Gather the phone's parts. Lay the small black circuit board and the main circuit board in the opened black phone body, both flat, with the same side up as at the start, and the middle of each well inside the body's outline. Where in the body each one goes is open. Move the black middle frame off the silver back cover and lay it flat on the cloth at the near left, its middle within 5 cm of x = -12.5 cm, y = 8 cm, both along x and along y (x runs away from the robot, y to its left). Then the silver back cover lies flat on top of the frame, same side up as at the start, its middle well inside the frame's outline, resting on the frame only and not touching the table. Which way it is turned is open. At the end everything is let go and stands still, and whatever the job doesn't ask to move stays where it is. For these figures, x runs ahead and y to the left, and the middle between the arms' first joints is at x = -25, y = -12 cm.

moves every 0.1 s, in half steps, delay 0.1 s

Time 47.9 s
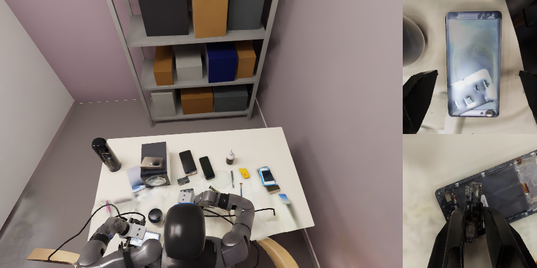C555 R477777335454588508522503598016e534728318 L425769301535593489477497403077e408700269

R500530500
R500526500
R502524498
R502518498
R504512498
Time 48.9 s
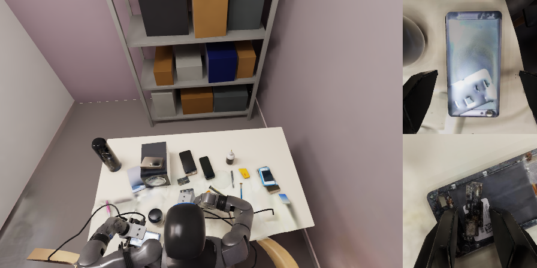C555 R476783335454588508522503597029e533730318 L425769301535593489477497403077e408700269

hold
hold
R500488498500500500527
R500476500500500500527
R500468500500500500516
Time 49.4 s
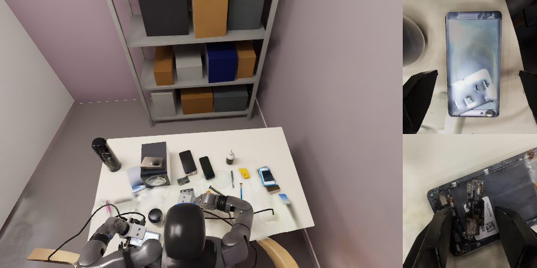C555 R476783335455589508522503598046e533730318 L425769301535593489477497403077e408700269

R500462504500502502529
R500462502500502502527
R500464502500502502516
R500474502
R500486504
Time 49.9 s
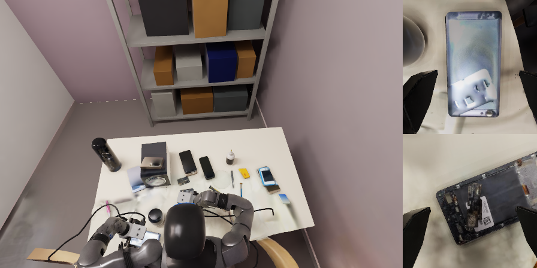C555 R476776335454589508522502598081e534728319 L425769301535593489477497403077e408700269

R500492504
R500494504
R500494504
R500494504
R500496504
R502498502
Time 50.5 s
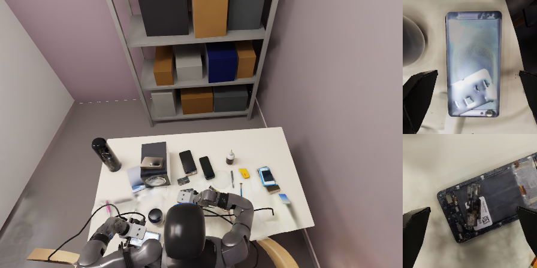C555 R476775335454589508522503597081e534728319 L425769301535593489477497403077e408700269

hold
hold
hold
hold
R493500505500502502500e498500502
R478498518503508508500e490502501
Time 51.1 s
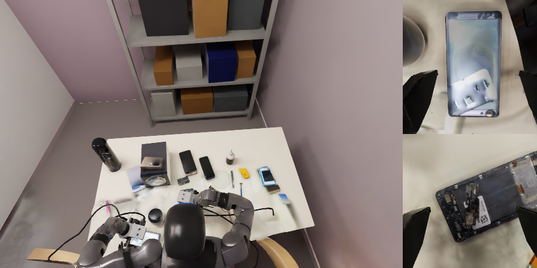C555 R476775335454588509523502597081e533728319 L425769301535593489477497403077e408700269

R458498538509520517500e482508502
R440498559512534525500e472512501
R435498578515548532500e464514501
R443498593515560532500e458514500
R458500605517570530500e456514498
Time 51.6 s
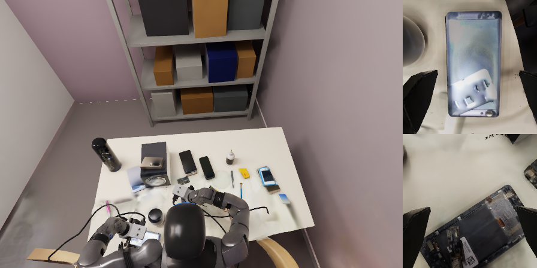C555 R466774346445579526544501590081e529729319 L425769301535593489477497403077e408700269

R480502607516578524500e452514498
R503506601514580519500e454512496
R522510588513578513500e458510494
R534510571511570509500e464506495
R536510549508556503500e470504495
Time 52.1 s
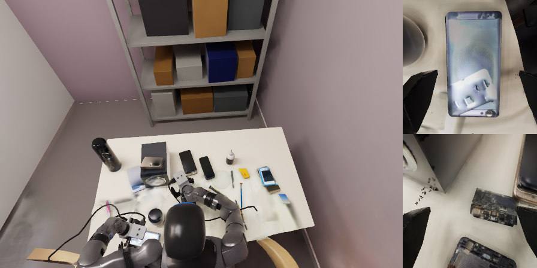C555 R464775367459566563585503552081e520732318 L425769301535593489477497403077e408700269

R524508528506536501500e480502496
R513504513504516498500e490502499
hold
R494500497
R496500498
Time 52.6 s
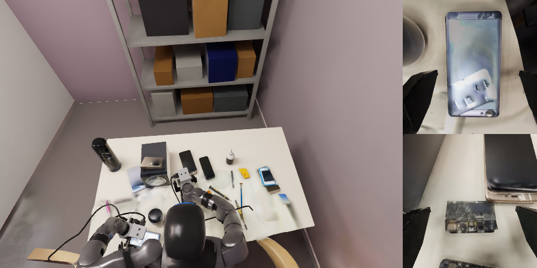C555 R469776373473564572595503532081e516733318 L425769301535593489477497403077e408700269

R494500497
R494500497
hold
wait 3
R500510500500502500495
R500520498500504500495
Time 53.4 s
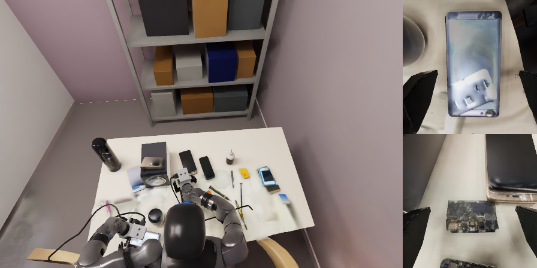C555 R468777372473564572594502533080e516733318 L425769301535593489477497403077e408700269

R500520498
R504524498
R502524498
R502524498
R504522498
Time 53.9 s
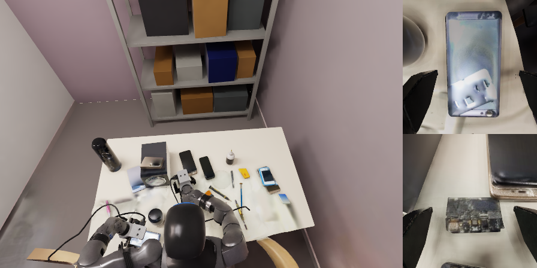C555 R468780372474564573595503531077e513734316 L425769301535593489477497403077e408700269

R504522498
R504520496
R504518496
R504514496
R502512496
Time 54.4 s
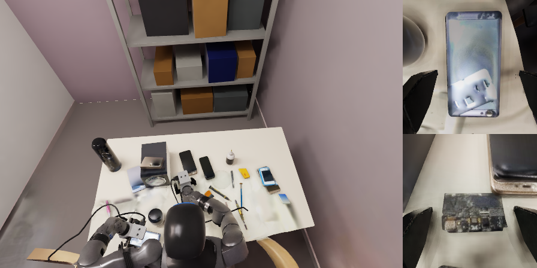C555 R468783373475564573595503531077e512735316 L425769301535593489477497403077e408700269

R502510496
R500508496498500500460
R500508496498500500460
R500506496498500500460
R499506494498498500460
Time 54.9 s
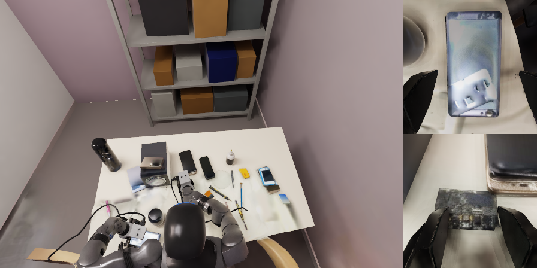C555 R469784373475563574595502530040e511735315 L425769301535593489477497403077e408700269

R497506492498498500467
R497506494498498500483
R502506496
R502506496
R502506496
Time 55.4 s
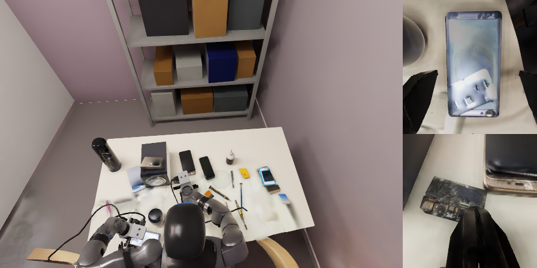C555 R468784373474563573595503531000e512735315 L425769301535593489477497403077e408700269

R503502494
R503498492
R503496488
R505496490
R505496492
R505484492
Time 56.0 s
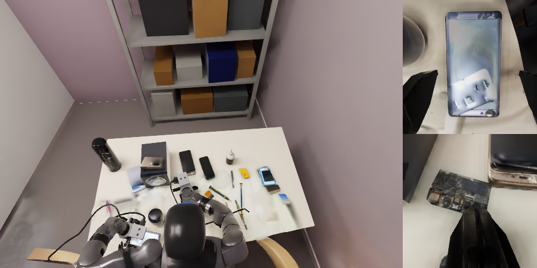C555 R468784370474564572595502533000e513736315 L425769301535593489477497403077e408700269

R504470496
R504468500
R500478504
R501484508
R503488510
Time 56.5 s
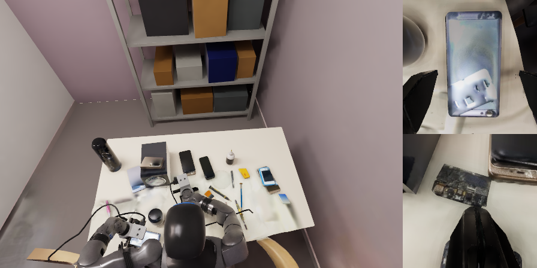C555 R468782367474565571594501534000e516736315 L425769301535593489477497403077e408700269

R503488510
R503488510
R503488510
R501488510
R499492508
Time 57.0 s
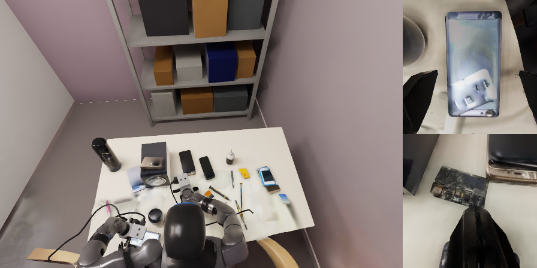C555 R468781368474564572595502532000e516736315 L425769301535593489477497403077e408700269

R499494506
R500496504
hold
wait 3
R496500504502500500540
R493500507502500500540
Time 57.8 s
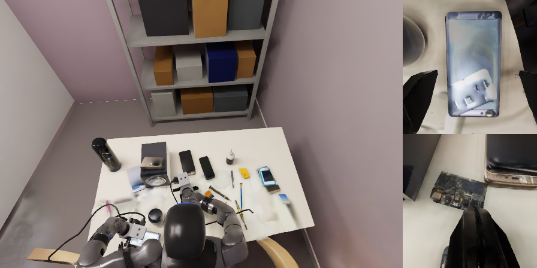C555 R469780369474564573595502532005e516736315 L425769301535593489477497403077e408700269

R493500511504500500540
R487502509504498500540
R489500509504498500531
R491500507504498498517
R493500505504498498505
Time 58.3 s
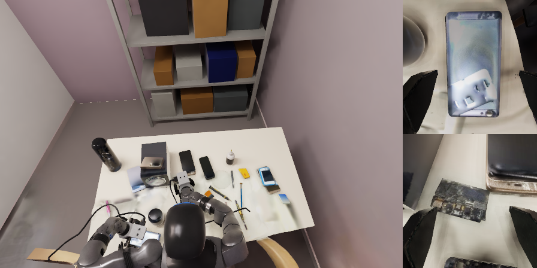C555 R467780371474563574595503531070e513735316 L425769301535593489477497403077e408700269

R491502505
R491502505504498500500
R489502505
R491502507506498499500
R489502507506498499500
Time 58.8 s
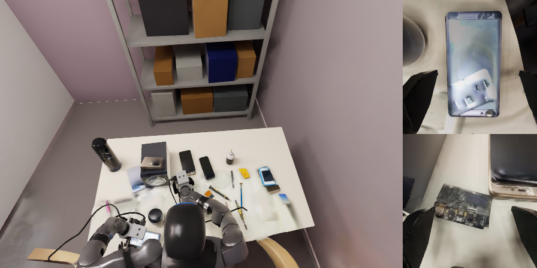C555 R466781372474561575595503531072e511734315 L425769301535593489477497403077e408700269

R491504507506498499500
R491504507504498498500
R493504507504498496500
R496502504
hold
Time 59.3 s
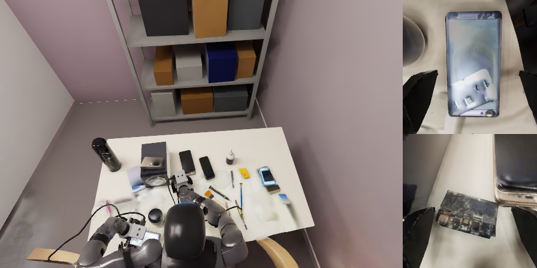C555 R464781374474559576595503530072e507734315 L425769301535593489477497403077e408700269

hold
hold
R496504498
R492508495
R492508495
R494508497
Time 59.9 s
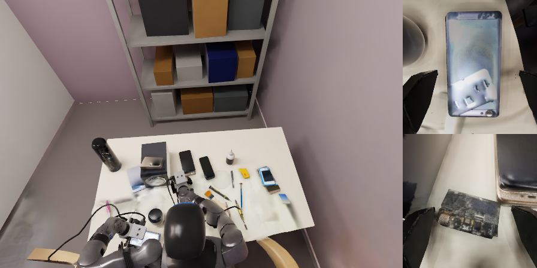C555 R464782374474559576595502531072e506734314 L425769301535593489477497403077e408700269

R498506500
R498508498
R498508498
R496510498
R498510498
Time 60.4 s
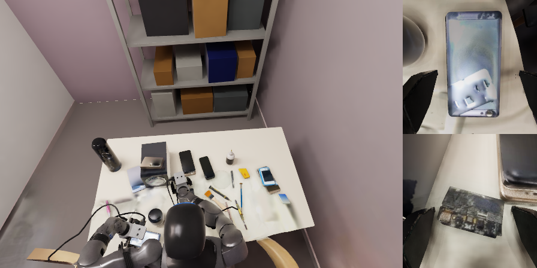C555 R463784374474559577595502530072e503733313 L425769301535593489477497403077e408700269

R500510500
R502508500
R504508498
R507506495
R511506495
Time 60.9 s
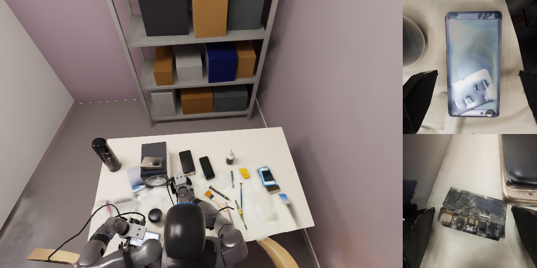C555 R463784374474558577595502531072e501733312 L425769301535593489477497403077e408700269

R511506495
R509506495
R511506495
R511506495
R508506497
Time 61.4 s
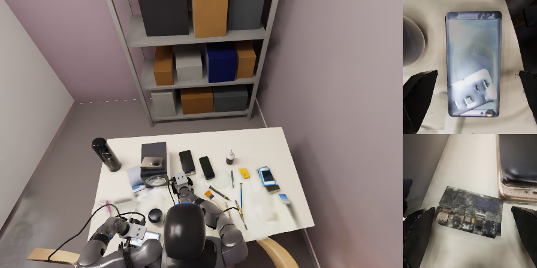C555 R464784374473558577595503532072e505734313 L425769301535593489477497403077e408700269

R504508496
R504508496
R506508499
R504506496
R506506497
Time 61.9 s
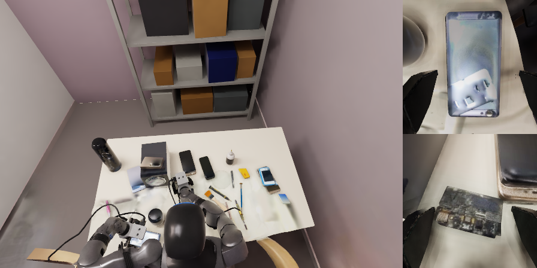C555 R465784374473558577595503532072e506735313 L425769301535593489477497403077e408700269

R502506496
R502506496
R504506498
R500506496
R502504498
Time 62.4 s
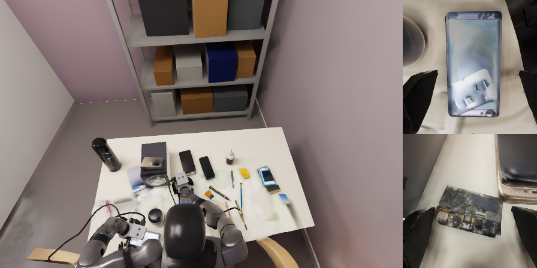C555 R465784374473558577595502532072e506735313 L425769301535593489477497403077e408700269

R504504498
R500504498
R500504498
R504504498
hold
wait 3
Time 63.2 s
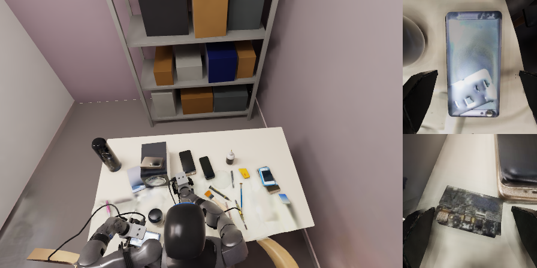C555 R465784374473558577595502532072e506735313 L425769301535593489477497403077e408700269

R502500496
R503498494
R505498492
R507498495
R509498495
R506498497
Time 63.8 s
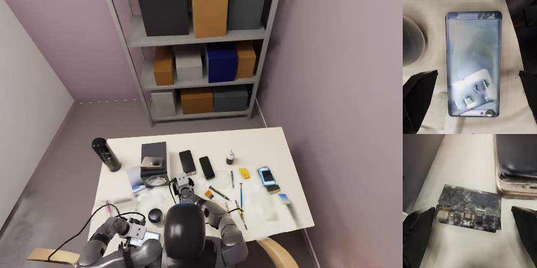C555 R466784373473558577595502532072e509736314 L425769301535593489477497403077e408700269

R506498497
R506498497
R509498495
R508498497
R508498497
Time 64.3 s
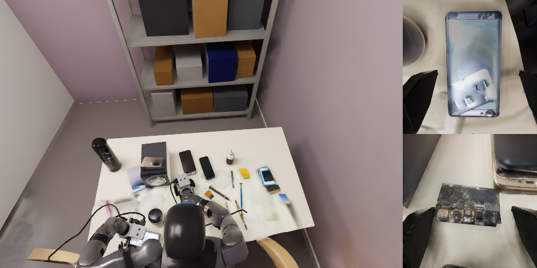C555 R467784371473558577595502532073e512737314 L425769301535593489477497403077e408700269

R508498497
R506498499
R504498500
hold
R502498502
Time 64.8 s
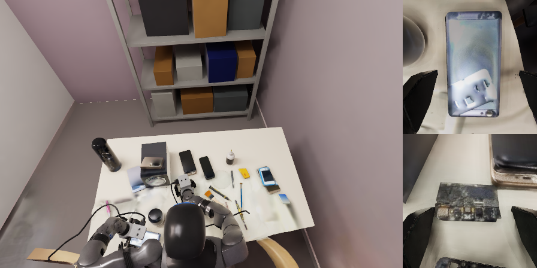C555 R468784371473558577595502532073e513737313 L425769301535593489477497403077e408700269

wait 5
R496494504
R489490505
R488492505
R485492507
R487494507
R488496505
R490500503
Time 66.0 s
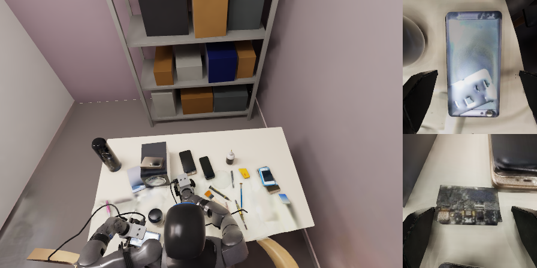C555 R468784372475559577595501531073e511736314 L425769301535593489477497403077e408700269

R492500501
R492500501
R492500499
R492500499
R492500497
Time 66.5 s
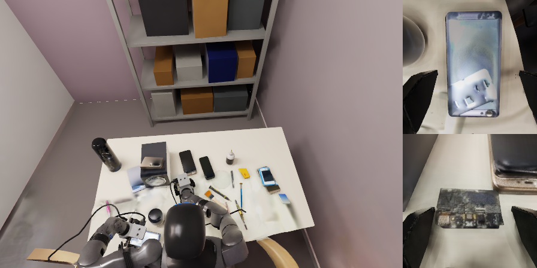C555 R467784372475558577595501530073e510736313 L425769301535593489477497403077e408700269

R492500497
R492500497500496500474
R494502497500496500474
R494500497500498500484
R494500497500498500488
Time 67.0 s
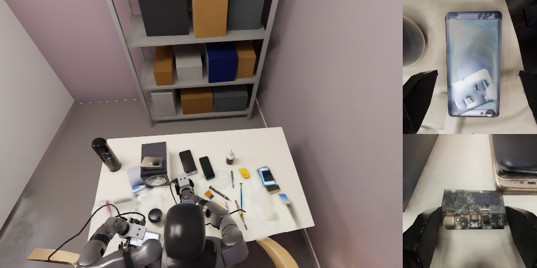C555 R467784372475558578595501530060e510736313 L425769301535593489477497403077e408700269

R494500495500498500488
R494502495500498500488
R494502495
R494500497
R494500497
R494502497
R494500495
R496502496
R496500496
R496500498
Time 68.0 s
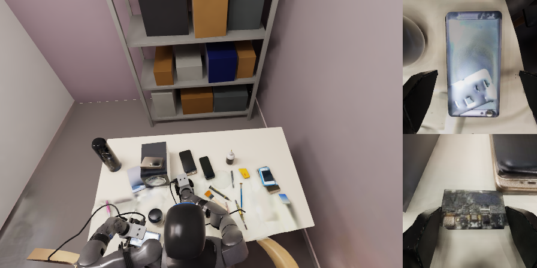C555 R467784372475558578595501530059e510736313 L425769301535593489477497403077e408700269

R496502498
hold
hold
hold
hold
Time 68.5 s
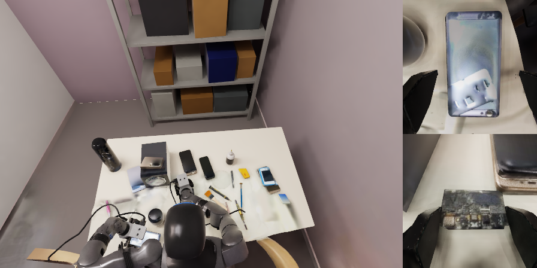C555 R467784372474558578595501530059e510736313 L425769301535593489477497403077e408700269

R500498498
R502494496
R503494490
R503494490
R501494492
R503494494
R505492494
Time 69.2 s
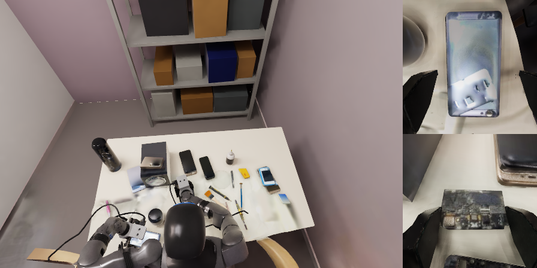C555 R467784369473559576595501532059e512737313 L425769301535593489477497403077e408700269

R504492498
R504490500
R504486502
R504476498
R504466496
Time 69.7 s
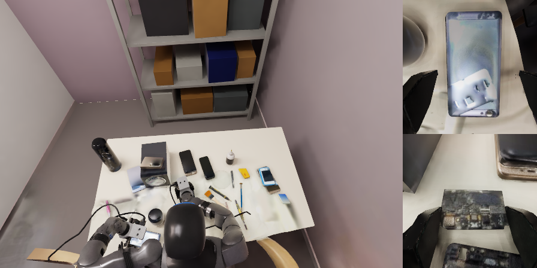C555 R467784367473560576594500533059e514738313 L425769301535593489477497403077e408700269

R502468500504502504490
R493470507505502509490
R495478512505504507490
R495478514505504507490
R497480514505504507490
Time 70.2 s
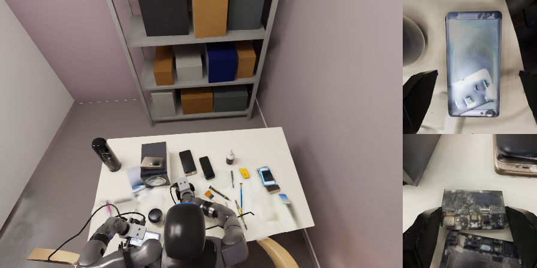C555 R468783365474561575594499534059e517738313 L425769301535593489477497403077e408700269

R497480514505504507490
R497480514505504507490
R497484512504502504490
R497490506
R500496504
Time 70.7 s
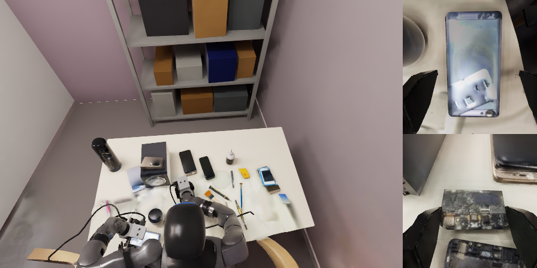C555 R468780367473559576595501532059e517738314 L425769301535593489477497403077e408700269

hold
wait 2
R507500489500504500490
R510500477
R509500467500506500490
R507500465500506500490
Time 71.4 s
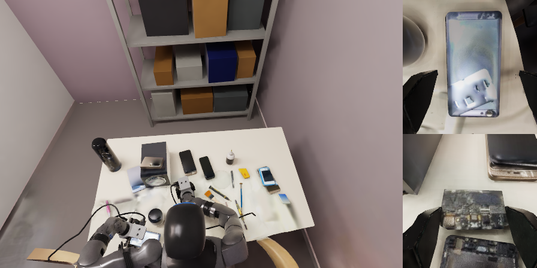C555 R469780365475559577596501530059e519738313 L425769301535593489477497403077e408700269

R507502468
R505500468500504500490
R507500470502504500490
R507500470502504500490
R507500472502504498490
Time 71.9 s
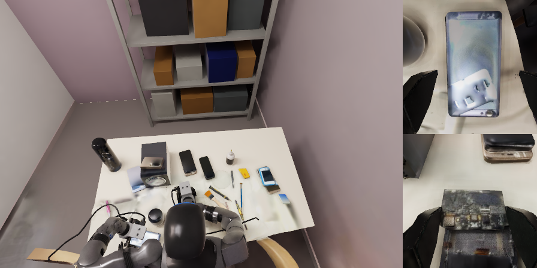C555 R471780359479559578597502525059e521741310 L425769301535593489477497403077e408700269

R504500474
R504500476502502498490
R504500478
R504502480500502500490
R502504480
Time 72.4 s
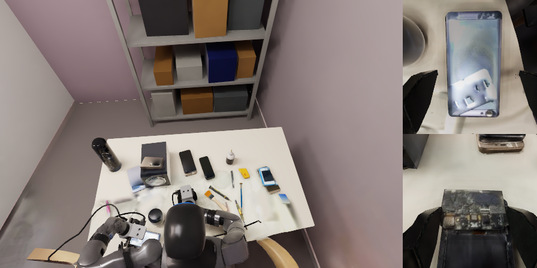C555 R473780355482559579598502521059e523742308 L425769301535593489477497403077e408700269

R504506482500502498490
R501506484
R503506484
R500506482502500500490
R502506482
